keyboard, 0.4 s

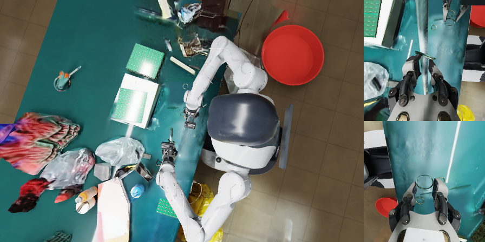R 53 1422 125, -4 92 -38, -97 6 24, 42. L -73 1343 -53, 6 67 74, 100 0 -8, 17. Camera 1505, 0 100 7, 100 0 0

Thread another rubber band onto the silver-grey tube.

R> a49 r59 s6 k16 j1 x3 L> x17
